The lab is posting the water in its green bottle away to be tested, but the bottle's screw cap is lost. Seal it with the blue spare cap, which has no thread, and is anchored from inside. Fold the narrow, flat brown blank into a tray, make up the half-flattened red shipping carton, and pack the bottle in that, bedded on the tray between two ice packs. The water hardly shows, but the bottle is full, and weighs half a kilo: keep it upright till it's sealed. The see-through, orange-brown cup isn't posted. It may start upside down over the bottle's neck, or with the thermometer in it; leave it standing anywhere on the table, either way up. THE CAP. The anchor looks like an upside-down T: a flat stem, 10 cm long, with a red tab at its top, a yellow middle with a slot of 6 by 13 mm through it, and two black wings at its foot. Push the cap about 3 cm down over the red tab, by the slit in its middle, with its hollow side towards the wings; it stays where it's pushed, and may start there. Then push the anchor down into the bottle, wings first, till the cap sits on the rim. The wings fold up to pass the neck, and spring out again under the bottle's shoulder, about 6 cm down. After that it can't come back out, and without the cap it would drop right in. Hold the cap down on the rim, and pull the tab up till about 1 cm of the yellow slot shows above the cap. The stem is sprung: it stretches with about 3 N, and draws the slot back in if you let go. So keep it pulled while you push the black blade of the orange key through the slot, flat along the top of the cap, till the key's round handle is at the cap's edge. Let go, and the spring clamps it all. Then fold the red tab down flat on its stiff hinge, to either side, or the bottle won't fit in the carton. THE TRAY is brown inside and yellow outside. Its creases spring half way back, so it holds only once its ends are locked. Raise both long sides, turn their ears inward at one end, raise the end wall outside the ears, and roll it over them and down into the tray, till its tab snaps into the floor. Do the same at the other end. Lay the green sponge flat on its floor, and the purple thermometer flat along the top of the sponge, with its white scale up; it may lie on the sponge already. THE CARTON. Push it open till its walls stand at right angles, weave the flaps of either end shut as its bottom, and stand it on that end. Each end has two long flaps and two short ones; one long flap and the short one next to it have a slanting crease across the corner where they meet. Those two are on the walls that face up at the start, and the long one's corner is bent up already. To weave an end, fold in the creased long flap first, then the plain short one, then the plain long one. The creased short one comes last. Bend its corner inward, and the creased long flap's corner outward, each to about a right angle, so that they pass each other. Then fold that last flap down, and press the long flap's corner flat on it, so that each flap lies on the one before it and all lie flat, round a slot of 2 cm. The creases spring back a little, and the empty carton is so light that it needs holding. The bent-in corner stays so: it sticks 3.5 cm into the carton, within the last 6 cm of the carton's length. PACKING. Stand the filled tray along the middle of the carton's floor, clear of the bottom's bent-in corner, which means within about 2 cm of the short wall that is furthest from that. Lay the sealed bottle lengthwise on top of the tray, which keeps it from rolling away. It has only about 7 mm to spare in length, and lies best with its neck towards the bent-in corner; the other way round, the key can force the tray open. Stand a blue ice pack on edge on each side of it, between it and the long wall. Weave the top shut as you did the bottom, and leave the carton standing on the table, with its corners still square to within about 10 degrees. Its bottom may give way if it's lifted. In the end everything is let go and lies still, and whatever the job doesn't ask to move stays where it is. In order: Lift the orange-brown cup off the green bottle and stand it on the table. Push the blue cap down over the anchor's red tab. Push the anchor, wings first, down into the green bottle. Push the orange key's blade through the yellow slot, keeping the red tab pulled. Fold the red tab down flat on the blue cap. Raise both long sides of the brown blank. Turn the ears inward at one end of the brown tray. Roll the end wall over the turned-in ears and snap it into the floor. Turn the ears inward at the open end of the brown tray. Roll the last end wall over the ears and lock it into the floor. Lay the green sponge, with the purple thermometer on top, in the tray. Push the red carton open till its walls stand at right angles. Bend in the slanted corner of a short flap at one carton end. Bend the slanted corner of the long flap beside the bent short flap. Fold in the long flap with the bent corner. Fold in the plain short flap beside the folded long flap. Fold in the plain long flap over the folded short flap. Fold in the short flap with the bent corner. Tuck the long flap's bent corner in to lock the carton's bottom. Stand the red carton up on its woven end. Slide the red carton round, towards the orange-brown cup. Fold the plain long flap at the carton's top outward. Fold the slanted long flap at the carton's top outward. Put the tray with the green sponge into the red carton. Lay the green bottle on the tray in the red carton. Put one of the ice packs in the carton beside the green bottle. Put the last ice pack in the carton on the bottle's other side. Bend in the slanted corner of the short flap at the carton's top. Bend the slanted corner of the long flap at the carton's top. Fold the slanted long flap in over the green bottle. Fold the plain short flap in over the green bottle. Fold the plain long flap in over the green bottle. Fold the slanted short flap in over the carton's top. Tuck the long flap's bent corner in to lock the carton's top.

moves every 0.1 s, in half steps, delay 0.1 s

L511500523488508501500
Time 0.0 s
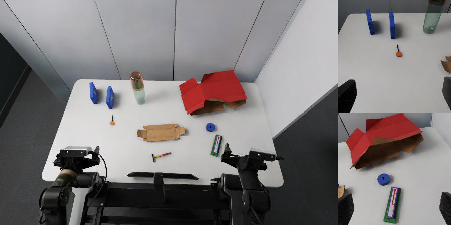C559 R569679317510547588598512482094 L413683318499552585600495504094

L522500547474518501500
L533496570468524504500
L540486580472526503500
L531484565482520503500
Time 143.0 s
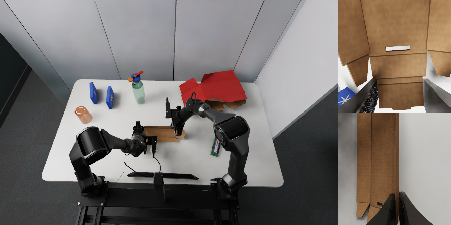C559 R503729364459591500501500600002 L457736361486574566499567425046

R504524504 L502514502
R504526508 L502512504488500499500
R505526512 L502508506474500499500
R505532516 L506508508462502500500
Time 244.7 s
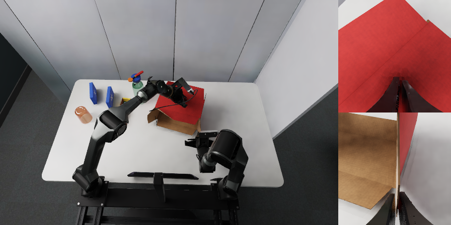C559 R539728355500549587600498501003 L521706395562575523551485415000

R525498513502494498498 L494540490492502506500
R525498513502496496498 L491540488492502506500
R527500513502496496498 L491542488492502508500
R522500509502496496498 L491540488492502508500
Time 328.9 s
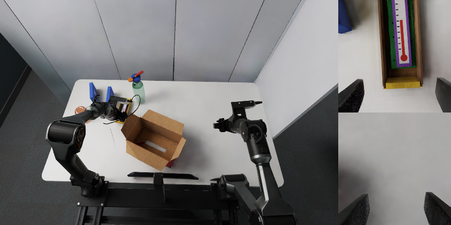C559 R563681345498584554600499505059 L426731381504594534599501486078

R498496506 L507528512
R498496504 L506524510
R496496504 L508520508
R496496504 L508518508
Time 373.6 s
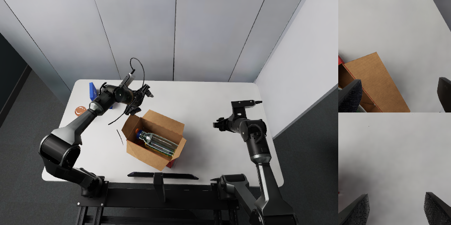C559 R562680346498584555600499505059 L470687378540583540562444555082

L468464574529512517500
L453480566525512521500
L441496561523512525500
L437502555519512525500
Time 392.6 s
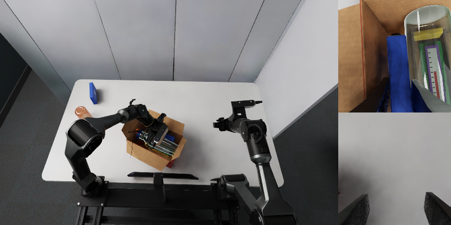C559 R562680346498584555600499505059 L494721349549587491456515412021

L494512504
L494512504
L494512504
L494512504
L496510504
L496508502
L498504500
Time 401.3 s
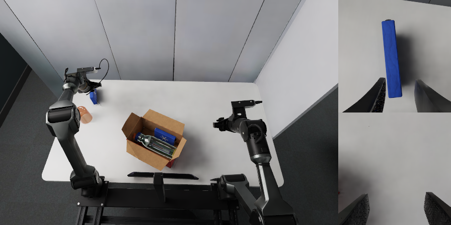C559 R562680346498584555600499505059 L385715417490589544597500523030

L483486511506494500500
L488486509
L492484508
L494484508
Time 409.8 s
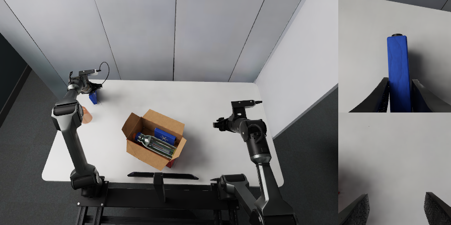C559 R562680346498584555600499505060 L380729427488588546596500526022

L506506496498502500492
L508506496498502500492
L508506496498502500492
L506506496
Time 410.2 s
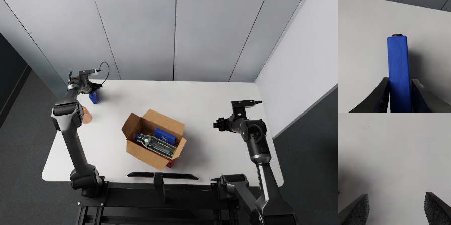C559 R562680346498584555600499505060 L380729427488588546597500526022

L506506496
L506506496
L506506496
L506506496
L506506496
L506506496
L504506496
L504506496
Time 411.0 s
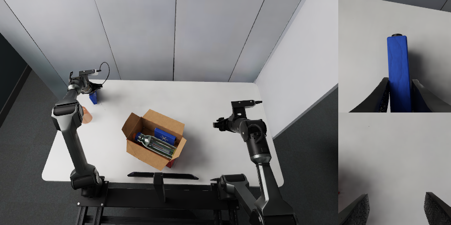C559 R562680346498584555600499505060 L380730427488588547597500526022

L502506496
L502506496
L504506496
L504506496
L502506494
L502504494
L502504496
L506458490
L509410486496504500490
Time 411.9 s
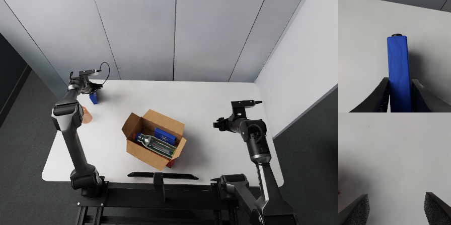C559 R562680346498584555600499505060 L380729427488588547597500526021

L524402467494512500490
L534402458498518502490
L542416450498522502490
L534450462498516500490
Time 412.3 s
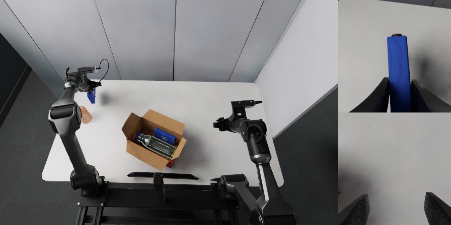C559 R562680346498584555600499505060 L384718421490590543598502519021

L538464456496516500490
L542462450498520500490
L549456440498524500490
L538460458500518500490
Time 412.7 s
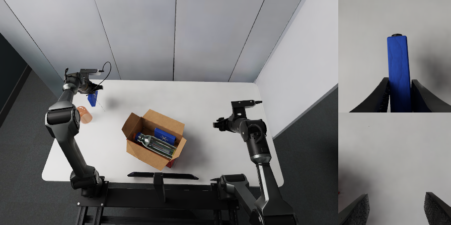C559 R562680346498584555600499505060 L390713412494591541600503508021

L540458458502518500490
L544458450502520500490
L551454439500524500490
L538462458502518500490
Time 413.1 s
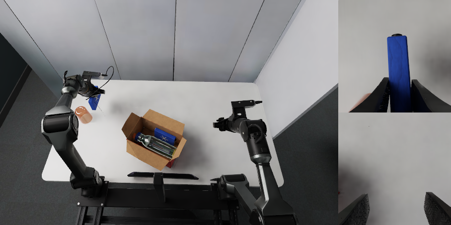C559 R562680346498584555600499505060 L396709404498592540600504496021

L540462456504520500490
L542460450504522500490
L551456441504526500490
L540462458504520500490
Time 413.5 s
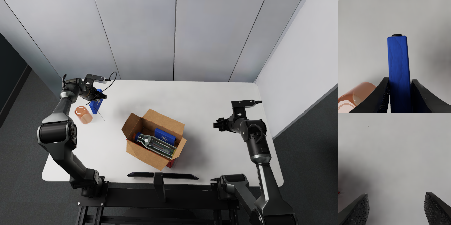C559 R562680346498584555600499505060 L403704395502592540599505484021

L540462456506520500490
L544462450508524500490
L551458439508528500490
L540464456506522500490
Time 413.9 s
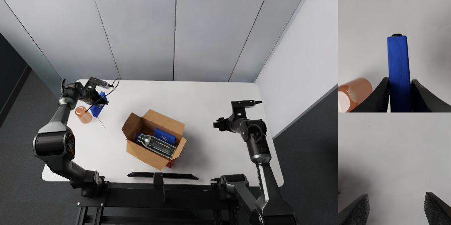C559 R562680346498584555600499505060 L409699386506591542595507471021

L540464456508522500490
L544462450510524500490
L549460444512528499490
L553458439514530499490
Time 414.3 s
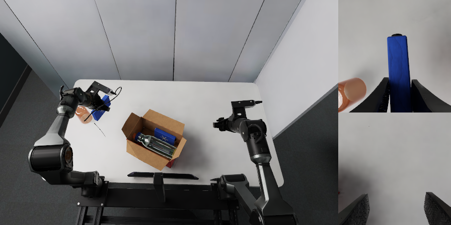C559 R562680346498584555600499505060 L415695378511589544590510458021

L555458437514532499490
L547462446514528499490
L549460444516530501490
L551458441518532501490
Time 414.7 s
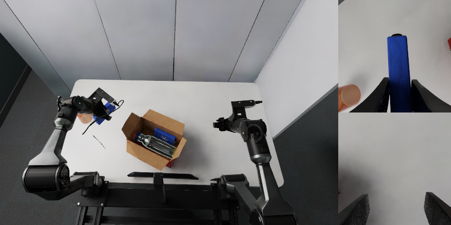C559 R562680346498584555600499505060 L423689368518586548582514444021

L544464450514526499490
L545464448516528499490
L549462444518532499490
L540468456516526499490
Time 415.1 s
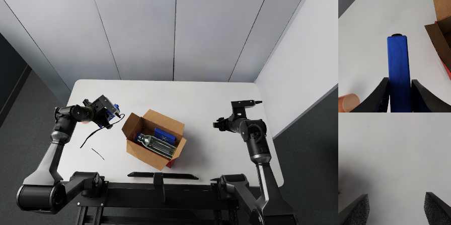C559 R562680346498584555600499505060 L430685359524582552571521433021

L542466452518530499490
L545462446520532499490
L538468458516526497490
L540466456516528497490
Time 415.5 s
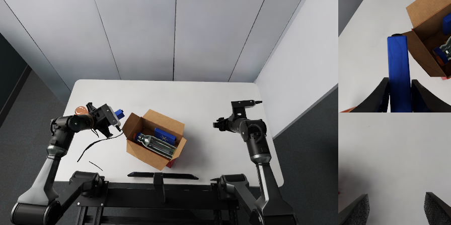C559 R562680346498584555600499505060 L436680351532577555558530424021

L544464450520532497490
L555464441520540499490
L559468439518544499490
L564484449510546502490
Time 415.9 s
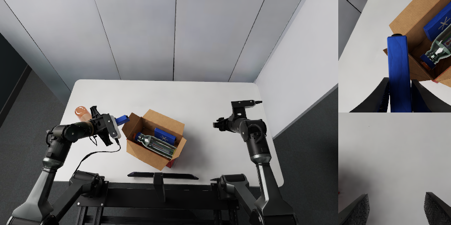C559 R562680346498584555600499505060 L443676343542572555542538418021

L568498457502546504490
L570512467494546506490
L571518473488544507490
L569524479486544509490
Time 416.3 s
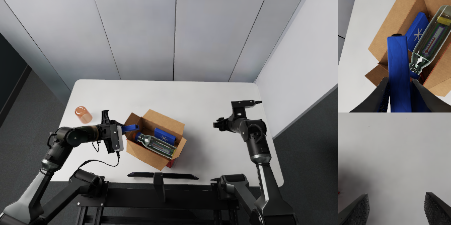C559 R562680346498584555600499505060 L453678336552573543518540410021

L573522478486544509490
L577518478488544507490
L577518478486544507490
L575518480488542507490
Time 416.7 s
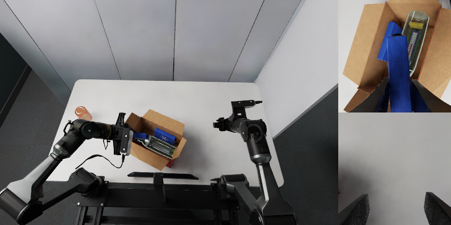C559 R562680346498584555600499505060 L464684332555580523491533406021

L567516481488538505490
L559510483492530502490
L540500490494518500490
L534496492494516500490
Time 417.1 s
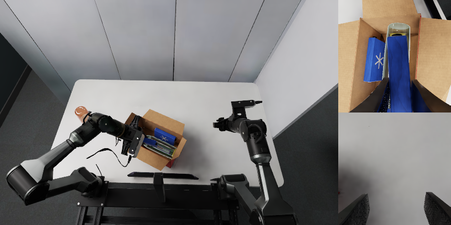C559 R562680346498584555600499505060 L473690329553585507471526408021

L532494492496514498490
L534496490494514498490
L530496491494512498490
L528496493494512498490
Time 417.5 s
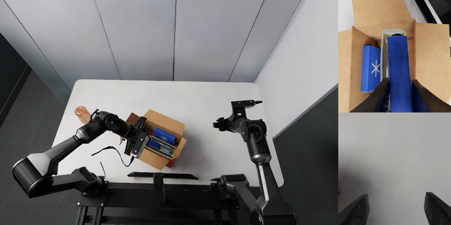C559 R562680346498584555600499505060 L477692328552586501464523410021

L526494493496510498490
L526494493496510498490
L526494493496510498490
L522492495496508498490
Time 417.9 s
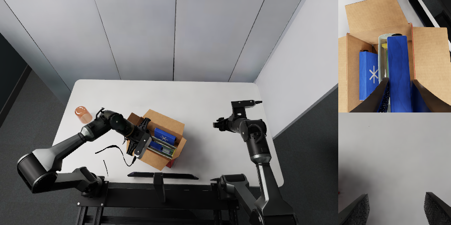C559 R562680346498584555600499505060 L479693327551586497458522412021

L516488497496504498490
L512486497
L510486498
L510488498
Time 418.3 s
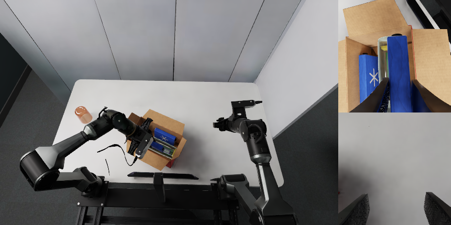C559 R562680346498584555600499505060 L480693327550586496456521413021

L510488498
L510488498
L510488498
L510488500
L508490500
L504492498
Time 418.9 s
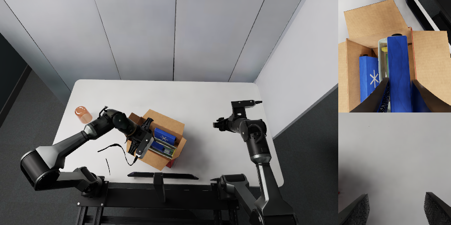C559 R562680346498584555600499505060 L481693327550586495456521413021

L502494498
L502496498
L504494500
L504494500
L504494500
L502496498
L502496498
L502496500
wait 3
L502522502490498502490
L504548504480498507490
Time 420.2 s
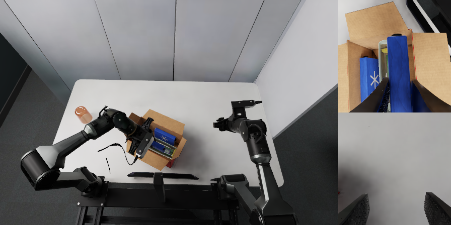C559 R562680346498584555600499505060 L482693327551586494456520413021

L504566504475500511490
L500572504473500513490
L498568504475500513490
L496562502477500513490
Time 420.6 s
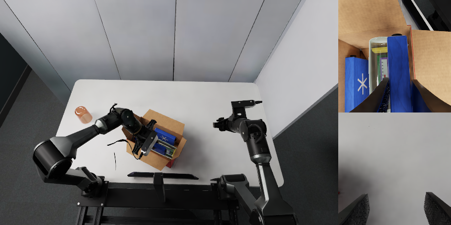C559 R562680346498584555600499505060 L483702328546587483456506410021

L496556502481502511490
L498550502484502507490
L498542504488502505490
L498540504490500502490
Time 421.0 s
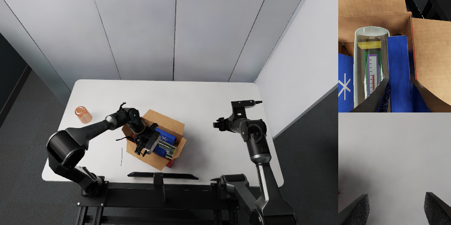C559 R562680346498584555600499505060 L483712328540588473456492410021

L498526504
L498526504
L496526504498500502490
L496530506
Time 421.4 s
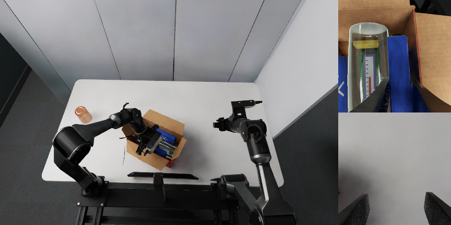C559 R562680346498584555600499505060 L483716328539587469456488411021

L494524504
L494520506
L494520504500500500490
L494524504
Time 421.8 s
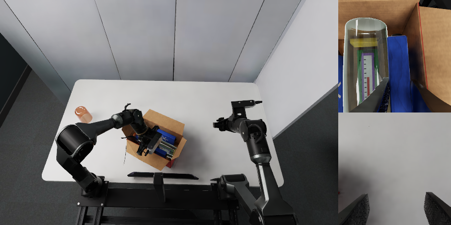C559 R562680346498584555600499505060 L484719328538587468456487411021

L494528506498500502490
L492528504
L492522504
L490516502
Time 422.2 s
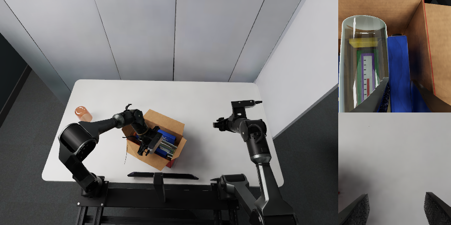C559 R562680346498584555600499505060 L484721329539586467456486411021

L490512500
L490512500
L490512500
L490512500
L490512500
L490512500
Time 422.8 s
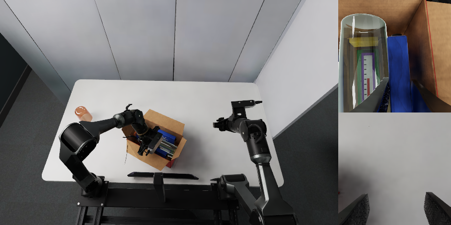C559 R562680346498584555600499505060 L484721329539586467456486411021

L490510500
L492508498
L492506498
L494504498
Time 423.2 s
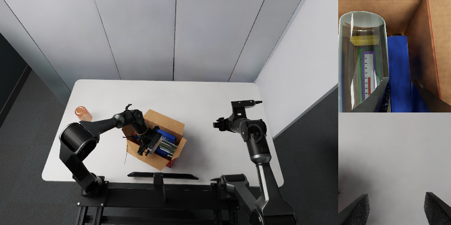C559 R562680346498584555600500505060 L484722329539586468456487411021

L494504496
L496504496
L496504496
L496504496
L496504496
L496504496
L496504496
L496504496
L496504496
L496504496498500502514
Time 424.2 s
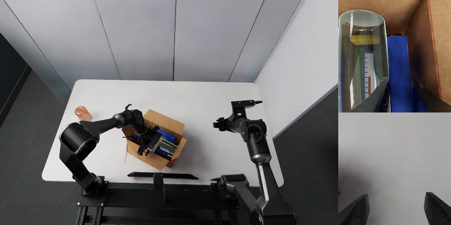C559 R562680346498584555600500505060 L484722329539586468456487411021

L496504496498500502509
L496504496498500502505
L494506494
L494508494
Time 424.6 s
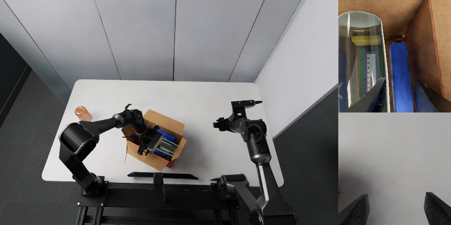C559 R562680346498584555600500505060 L484722330540586468456487411029

L494506494
L494506494
L494506494
L494506494
L494506494
L494506494
L496506494
L496506494
L496506496
L496506494
L496506494
L496504494
L496504494
L496506494
L496506496
L496506494
L496506494
L498476496
L498444498
L500414500504502492500
L504386498511504477500
